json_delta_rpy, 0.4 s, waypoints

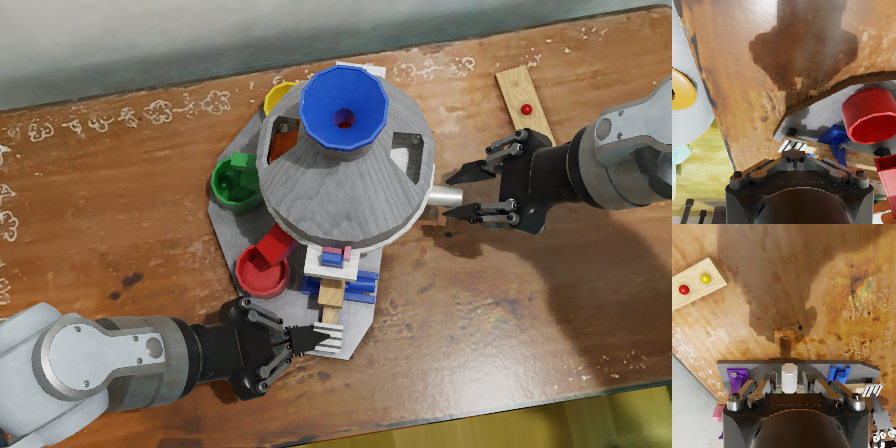R 517 -106 88, 9 55 -83, -99 15 -1, 31. L 382 24 45, 16 -68 -72, 97 23 0, 0. Camera 308 -7 864, 23 2 -97, 0 -100 -2

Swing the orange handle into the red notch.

{"right": {"position": {"x": 1.0, "y": 2.2, "z": -3.0}, "rotation": {"roll": 0.0, "pitch": 0.5, "yaw": 0.4}, "grip": 0.22}, "left": {"position": {"x": -2.8, "y": 2.0, "z": -9.3}, "rotation": {"roll": 0.0, "pitch": -0.1, "yaw": -0.2}}}
